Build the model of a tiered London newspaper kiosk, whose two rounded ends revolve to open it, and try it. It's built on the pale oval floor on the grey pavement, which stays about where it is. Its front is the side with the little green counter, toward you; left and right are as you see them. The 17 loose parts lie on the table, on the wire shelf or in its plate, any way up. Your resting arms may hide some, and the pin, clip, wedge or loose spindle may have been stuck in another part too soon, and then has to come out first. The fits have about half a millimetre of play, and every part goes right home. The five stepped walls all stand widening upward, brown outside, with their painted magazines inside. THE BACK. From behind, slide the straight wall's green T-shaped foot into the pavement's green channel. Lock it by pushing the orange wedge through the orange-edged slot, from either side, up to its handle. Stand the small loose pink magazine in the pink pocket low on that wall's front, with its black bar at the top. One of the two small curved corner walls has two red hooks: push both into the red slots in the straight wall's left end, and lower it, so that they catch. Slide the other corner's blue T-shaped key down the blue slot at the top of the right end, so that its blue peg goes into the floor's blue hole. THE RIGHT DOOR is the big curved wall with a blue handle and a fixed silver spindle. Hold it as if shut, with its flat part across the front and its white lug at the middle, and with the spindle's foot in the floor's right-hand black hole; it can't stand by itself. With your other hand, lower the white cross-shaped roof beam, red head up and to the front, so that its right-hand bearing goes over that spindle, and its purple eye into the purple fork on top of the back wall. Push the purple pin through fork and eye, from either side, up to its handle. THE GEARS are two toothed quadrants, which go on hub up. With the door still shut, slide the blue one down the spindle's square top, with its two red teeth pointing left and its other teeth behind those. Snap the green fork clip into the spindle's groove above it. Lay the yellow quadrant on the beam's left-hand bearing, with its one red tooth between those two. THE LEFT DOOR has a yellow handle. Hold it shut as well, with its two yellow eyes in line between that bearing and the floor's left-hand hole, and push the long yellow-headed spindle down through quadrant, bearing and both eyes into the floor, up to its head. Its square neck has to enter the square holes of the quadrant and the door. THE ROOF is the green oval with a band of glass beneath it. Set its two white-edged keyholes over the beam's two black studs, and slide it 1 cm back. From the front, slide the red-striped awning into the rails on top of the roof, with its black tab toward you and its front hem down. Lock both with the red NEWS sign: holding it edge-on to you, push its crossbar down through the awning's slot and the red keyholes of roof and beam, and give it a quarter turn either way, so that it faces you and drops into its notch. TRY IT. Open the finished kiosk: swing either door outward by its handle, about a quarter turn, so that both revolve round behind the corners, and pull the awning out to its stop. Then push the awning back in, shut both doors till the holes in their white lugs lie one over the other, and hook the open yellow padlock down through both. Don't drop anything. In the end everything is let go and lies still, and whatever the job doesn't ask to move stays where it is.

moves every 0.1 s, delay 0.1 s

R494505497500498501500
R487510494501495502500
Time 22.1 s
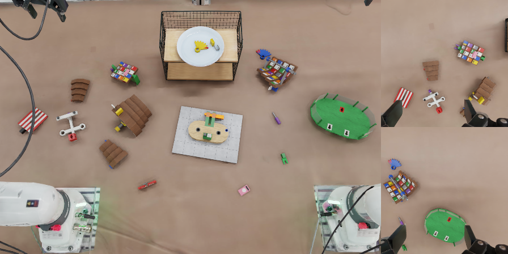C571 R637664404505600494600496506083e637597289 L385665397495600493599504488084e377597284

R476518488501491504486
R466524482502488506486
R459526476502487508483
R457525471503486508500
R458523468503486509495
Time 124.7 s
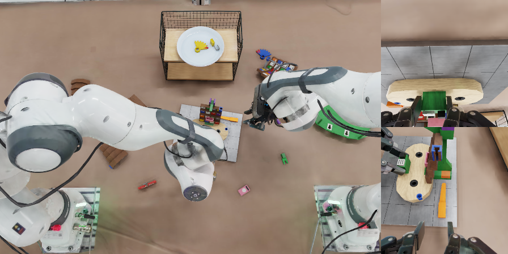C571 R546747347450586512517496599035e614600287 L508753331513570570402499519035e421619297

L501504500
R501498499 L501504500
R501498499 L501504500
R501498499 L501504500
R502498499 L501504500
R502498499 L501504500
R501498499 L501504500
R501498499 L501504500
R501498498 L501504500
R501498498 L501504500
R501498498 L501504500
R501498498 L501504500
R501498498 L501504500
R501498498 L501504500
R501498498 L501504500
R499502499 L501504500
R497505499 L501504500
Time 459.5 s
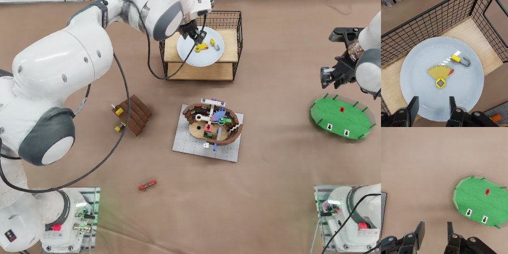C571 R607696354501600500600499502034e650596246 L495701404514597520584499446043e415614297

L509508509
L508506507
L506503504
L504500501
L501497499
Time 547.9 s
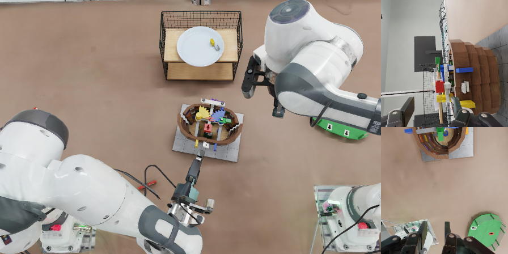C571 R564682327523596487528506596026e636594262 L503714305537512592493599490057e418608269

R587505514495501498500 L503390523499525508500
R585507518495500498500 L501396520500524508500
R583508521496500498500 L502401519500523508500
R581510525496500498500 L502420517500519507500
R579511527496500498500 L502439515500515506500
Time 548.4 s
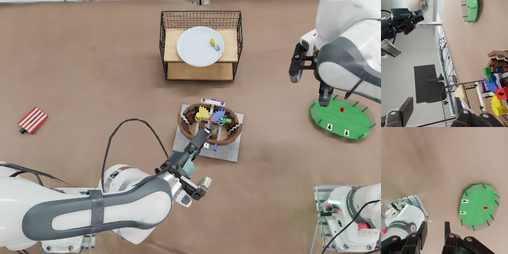C571 R600683338530593479533510594026e643594257 L508672313562523575480597487058e375595245

R575519530496500498500 L503466510501510504500
R571526533495499498500 L504486506501506504500
R561542537495499497500 L504497503501504503500
R552556541495499497500 L503500502501503503500
R539571542495499497500 L503499503501503502500
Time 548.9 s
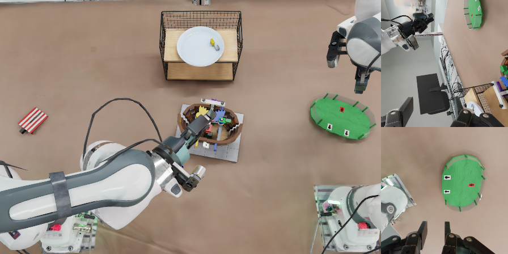C571 R626688349534591476536511592026e643594261 L508664315566524571477597488058e368596241

R531580542494499497500 L503499503501503502500
R526585541495498497500 L503498504501502502500
R524585541495498497500 L503498503
R524583542495499497500 L502499502
R525581544496499497500 L502500500
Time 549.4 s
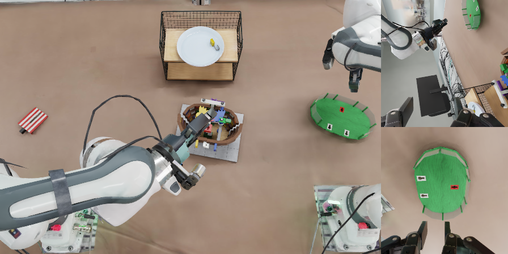C571 R639716363538588471538513591026e635596282 L508663316567525570475596490058e369596241

R522568540496499497500 L502501499
R518556534497498498500 L502502499
R511535524498498499500 L501502499
R506518517
R502506511
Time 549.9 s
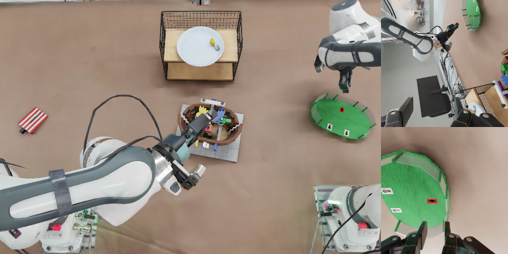C571 R645738373541585467540516590026e628604304 L508663315567525570475596490058e369596241

R501501507501497502500
R501500505501498502500
R502501503
R501501502
hold
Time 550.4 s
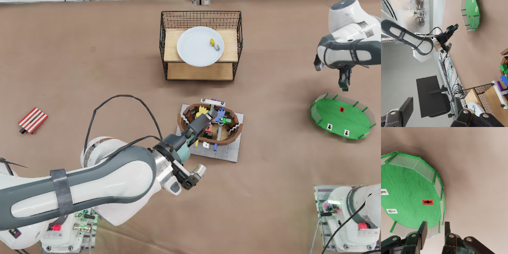C571 R646738375541585468539515591026e628605306 L508664316567525570474596490058e369596241

R499501500
R497501499
R497501498
R497501498
R498501497
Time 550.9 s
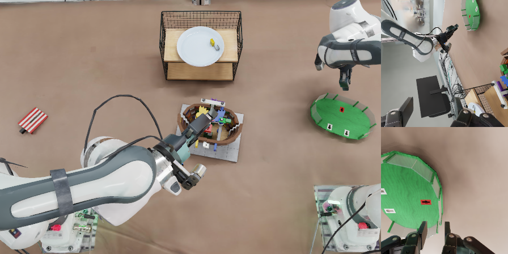C571 R646738376541585469538515591026e628605306 L508664315567525570474596490058e369596241

R499501497
R500501497
R500501497
R499501498
R499501499
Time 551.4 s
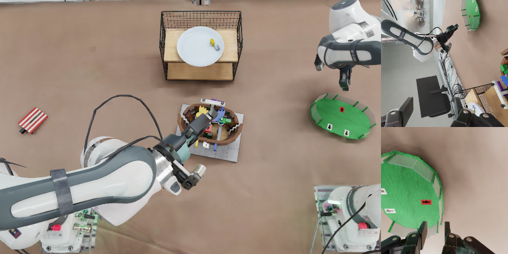C571 R646738375541585468538515591026e628605306 L508664316567525570474596490058e369596241

hold
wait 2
R501504498
R503508496
R506515494
R509521492500499500500
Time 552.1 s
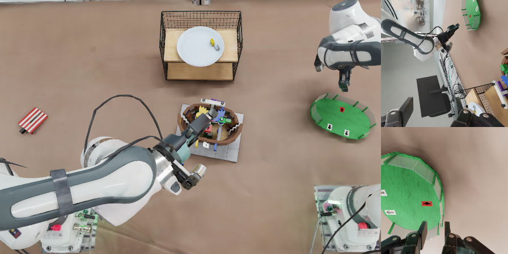C571 R646740374541586468538516591026e628605306 L508664316567525570474596490058e369596241

R511523492
R512524493
R512521496
R512518498
R512516499
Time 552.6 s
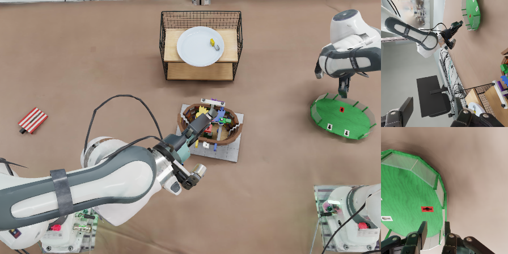C571 R648747371539586469538516591026e628606307 L508664316567525570474596490058e369596241

R513516500
R513516500
R513516499
R514516499
R514516499499498498500
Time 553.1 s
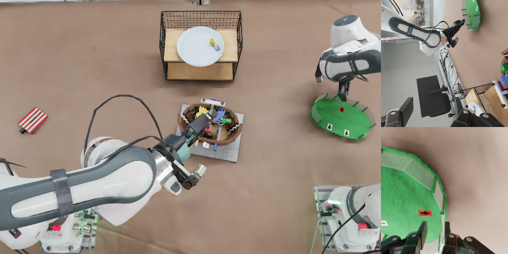C571 R650752369539587468539516591026e628607309 L508664316567525570474596490058e369596241

R514516499499498497500
R514516500499498497500
R514515500500498497500
R514514500500498497500
R512511500500498498500
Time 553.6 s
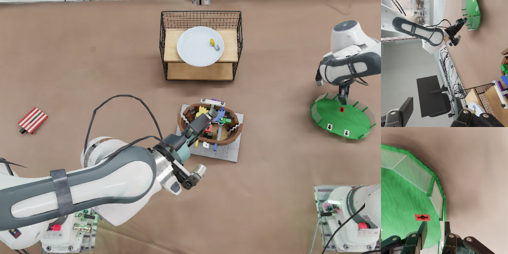C571 R652756368539586468539516591026e627609311 L508664316567525570474596490058e369596241

R511509501
R510506502500498498500
R509505503500498497500
R508504503500498497500
R508504503499498497500
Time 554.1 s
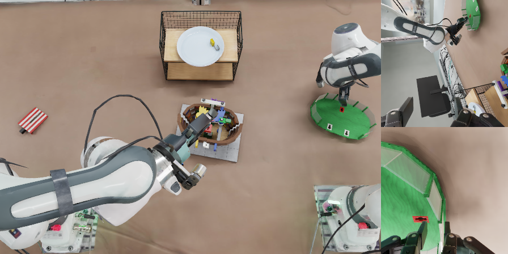C571 R653757367538587468539516591026e628609312 L508664316567525570474596490058e369596241

R508504503499498497500
R508504503499498497500
R507504503
R504503503
R501502504
R499501505
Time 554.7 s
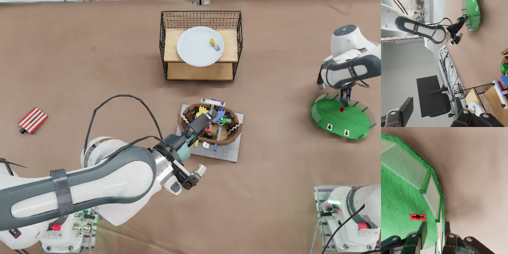C571 R655758367541585468537516591026e628610313 L508664316567525570474596490058e369596241

R499500504
R499499503
hold
hold
R500499498
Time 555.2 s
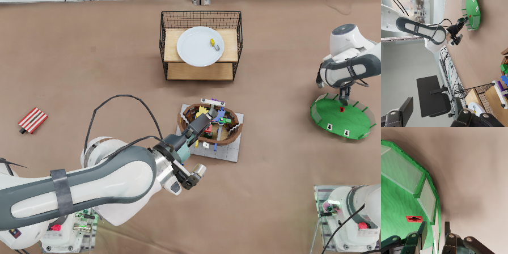C571 R655759368541586469537516592026e628611313 L508664316567525570474596490058e369596241

R500499498
R500499498
R500499498
hold
hold
hold
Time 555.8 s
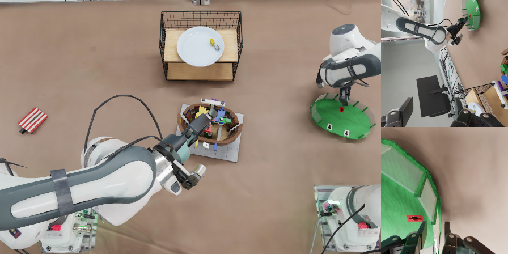C571 R655759368541585468537516591026e628611313 L508664316567525570475596490058e369596241

hold
R500499500501500500473
R500499500501500500473
R500499500501500501475
R500499500500500501491
hold
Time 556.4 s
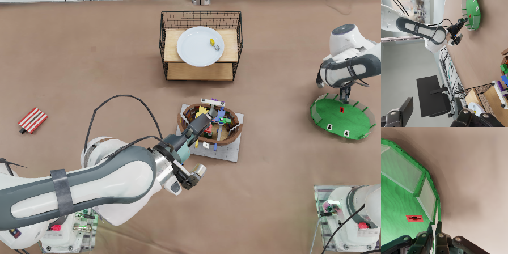C571 R655759368542585468538516591004e628611313 L508664316567525570475596490058e369596241

hold
hold
hold
hold
hold
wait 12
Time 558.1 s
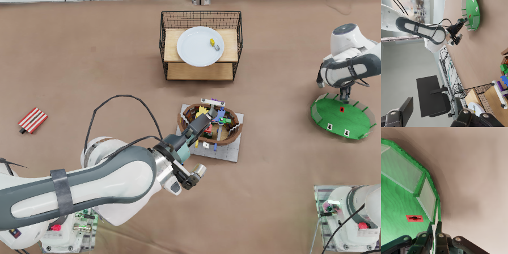C571 R655758368541586468537516591004e628610313 L508664316567525570475596490058e369596241

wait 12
R500494499
R500487499
R497467499
R494449500500500502496
R476443500499499509496
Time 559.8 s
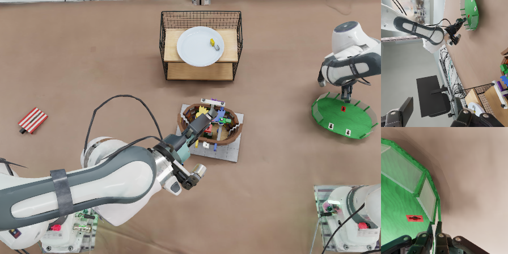C571 R655752367541585467538517591003e629608309 L508664316567525570475596490058e369596241

R460443499498498516496
R445451499496497522496
R439459499495496525496
R438464501495496526496
R439467504496496525496
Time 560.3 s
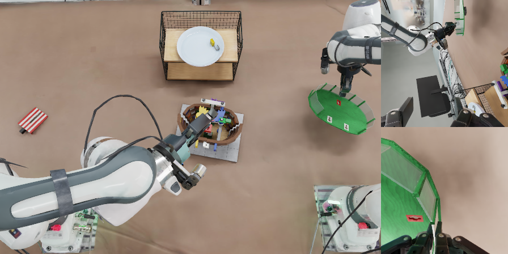C571 R636734365519591463529531591003e632601297 L508664316567525570475596490058e369596241

R440468506496496525496
R439467507497496526496
R439467507498497526496
R439466508499497526496
R439466507499497526496
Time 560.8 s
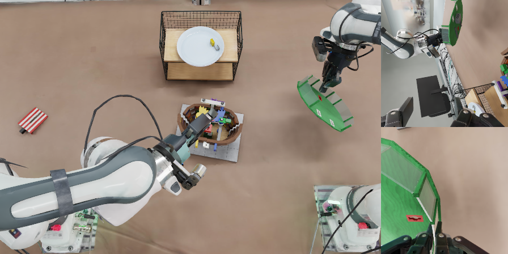C571 R608720363484589458508543590003e633598291 L508664316567525570475596490058e369596241

R438465507500497526496
R438465507501498526496
R438466507502499526496
R439466507503499526496
R439466506503500526496
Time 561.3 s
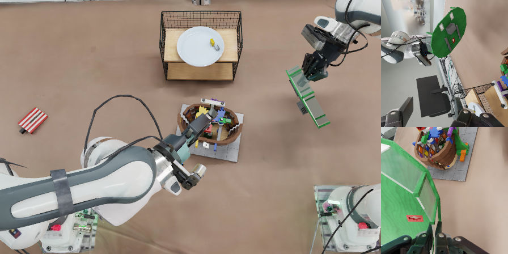C571 R585708362457580458490542590003e633597289 L508664316567525570475596490058e369596241

R439466506504500526496
R438467506504501525496
R438467505505501525496
R437468503505502525496
R437469502506503525496
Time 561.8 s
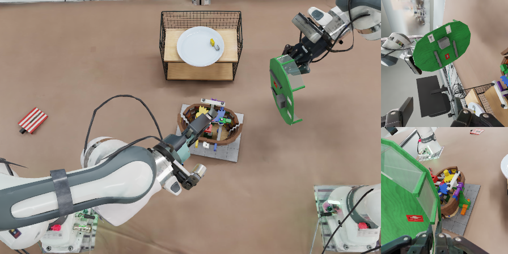C571 R560693363430561462475529592003e632597287 L508664316567525570475596490058e369596241

R437470500506503524496
R438471500507504524496
R438472501507506523496
R443477498506506519496
R449482494504506514496
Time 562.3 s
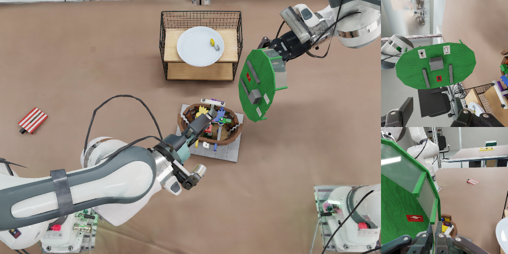C571 R535678361412534468469509595003e630597286 L508664316567525570475596490058e369596241

R460489489502504508496
R468493487500504504496
R478497489499504501496
R485499492499504499496
R492502498498504498496
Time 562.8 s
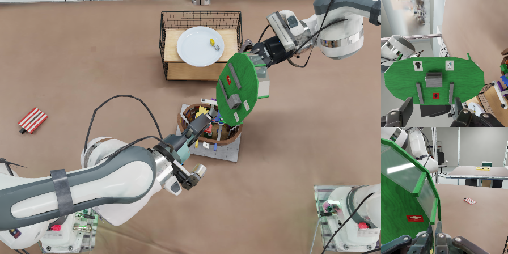C571 R521672355408524470470501595003e629596284 L508664316567525570475596490058e369596241

R497504502498503498496
R498505505498503498496
R498506506497503498496
R498506507497503498496
R498506507497503498496
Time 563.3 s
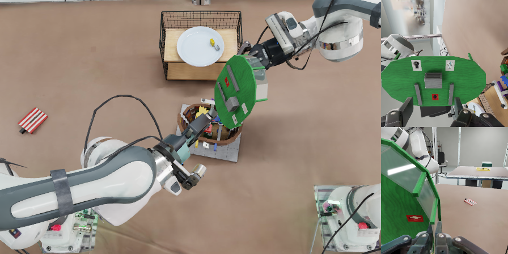C571 R520671354408525471470501595003e629596282 L508664316567525570475596490058e369596241

R498505506497503498496
R498504504497502498496
R498503503498501499496
R499502502
R499501502
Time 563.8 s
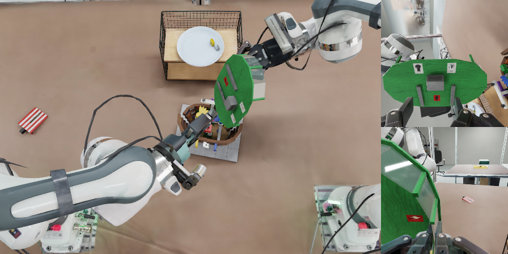C571 R520672355407526473472503596003e629596282 L508664316567525570475596490058e369596241

R499501502
R499501502
R499501501
R499501501
R499501501
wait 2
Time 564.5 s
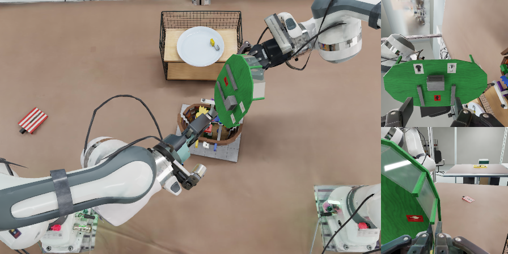C571 R520673355407526473473503596003e629596282 L508664316567525570475596490058e369596241

R499499501
R499499501
R499498501
R499499501
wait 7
L504500504
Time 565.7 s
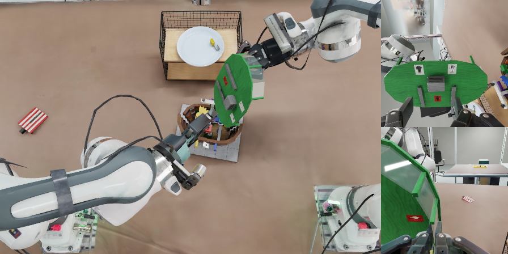C571 R519673355407526473473503596003e629596282 L508664316567525570475596490058e369596241

L507501507
L514503513500501500500
L520505518
L525507520500503500500
L530509522500503500500
L530511521499503500500
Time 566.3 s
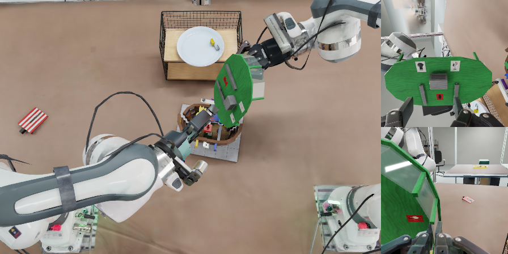C571 R519673355407526472472503596003e629596282 L510663319567523571475596492058e371595244

L529511519498502500500
L527510518498502500500
L526508517498502499500
L525507517
L524507517499503499500
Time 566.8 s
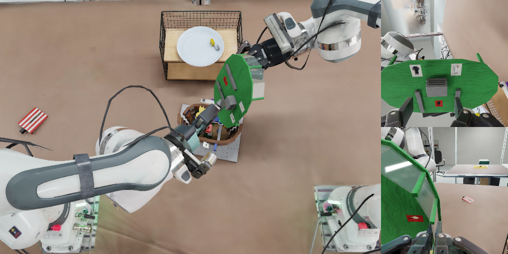C571 R519673355407526472472503596003e629596282 L515665324566524571475596491058e377594249

L523507516
L522508516
L520507514
L519507512
L516506510
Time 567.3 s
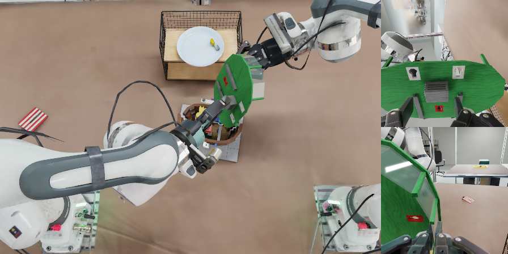C571 R519673355407526472472503596003e629596282 L518666326567524571474596492058e380594252

L515505508
L513504507
L513503507
L513504507
L511504507
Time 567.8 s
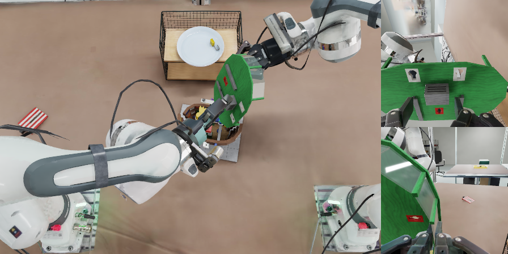C571 R519673355407526472472503596003e629596282 L519666327568523570475597492058e382594254

L509505505
L506504501
L503501498
L500499496
L498497496
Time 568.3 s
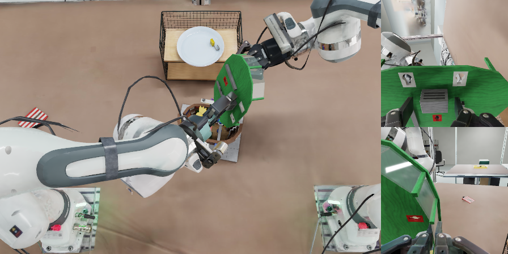C571 R519673355407526472472503596003e629596282 L522668330568524569475596491058e385594257

L497497497
L496497498
L496497499
L496497500
L496496500
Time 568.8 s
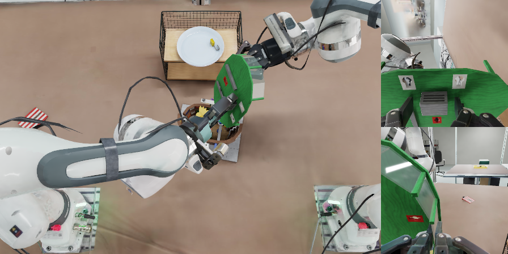C571 R519673355407526472472503596003e629596282 L522668329568524569475596491058e385594257

L496497499
L497497499
L497499499
L497501499
L497502500
L497503500
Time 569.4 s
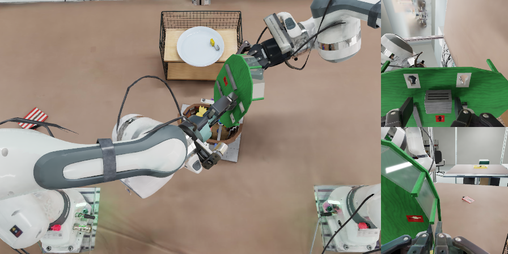C571 R519673355407526472472503596003e629596282 L522667329569524569475596491058e384594256

L498502500
hold
hold
hold
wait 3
L500500500500499500460
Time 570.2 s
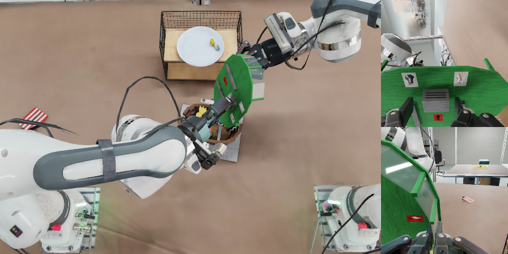C571 R519673355407526472472503596003e629596282 L522668329568524569475596491058e384594256

L500500500500499500460
L500500500500499500460
L500500500500499500460
L500499501500499500464
L500499501500499500464
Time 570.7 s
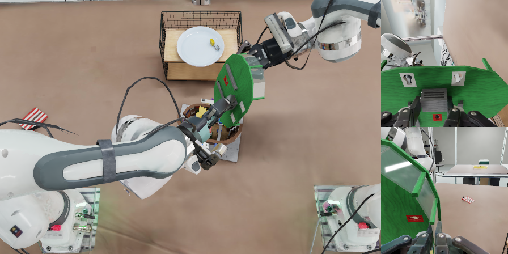C571 R520673355407526472472503596004e629596283 L521668328568524569475596491036e384594256

L500499501500499500464
hold
hold
hold
hold
hold
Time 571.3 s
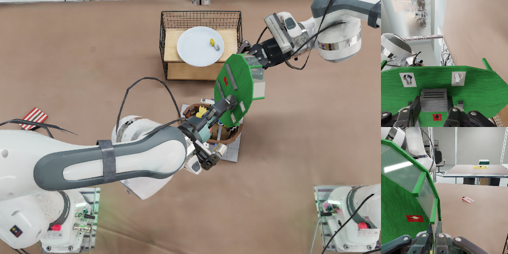C571 R519673355407525472472503596004e629596282 L522668328568524569475596491036e384594256

hold
hold
hold
hold
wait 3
R500500500500501500520
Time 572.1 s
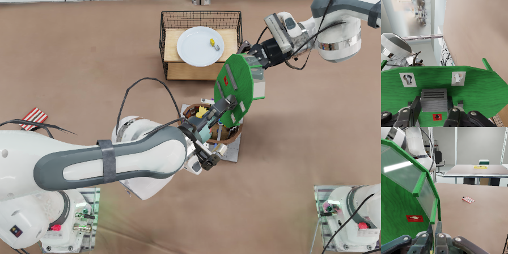C571 R519673355407525472472503596004e629596282 L522668328568524569475596491036e384594256

R500500500500501500520
R500500500500501500519
R500500500500501500508
L502499498
L502500497
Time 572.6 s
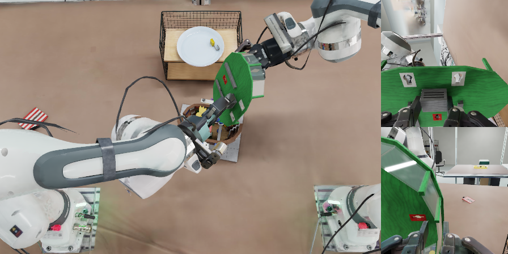C571 R520673355407526472472503596023e629596282 L521668329567524570475596491036e384594256

L502500497
L502500497
L502500497
L502500497
L502500497
L502499498
L501499499
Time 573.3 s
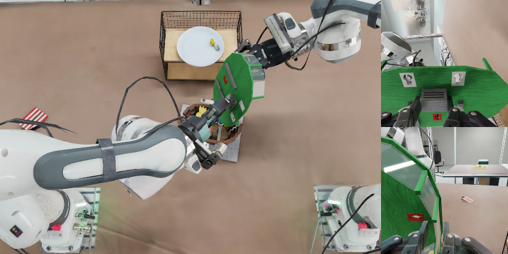C571 R519673355407525473473503596023e629596282 L521668329568524570474596491036e384594256

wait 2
R504498500
R508497501
R519495505
R529492508
R542489511
R552488510
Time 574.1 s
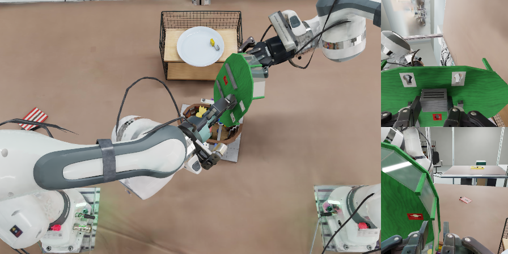C571 R523671357406525475475503597023e630596281 L521668329568524570475596491036e384594256

R548489508499497499500
R540492504499497498500
R525496500499497498500
R513500496498497497500
R507502494498497497500
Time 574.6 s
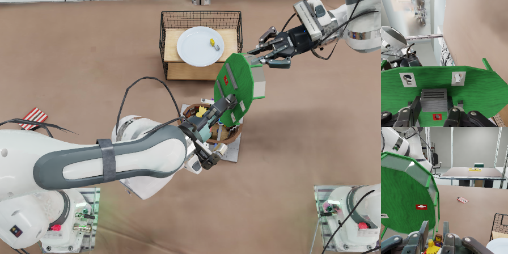C571 R537667362406524476476501597023e633595279 L521667329568524569475596491036e384594256

R505503493498497497500
R505503494498497497500
R505503494498497497500
R504501496498497498500
R503500498
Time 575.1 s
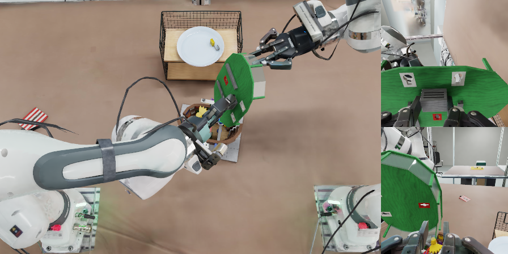C571 R537668360407525474473503596023e634595279 L522667329568524569475596491036e384594256

R502499501
R501499503
R500499503
R499499503
R499499502
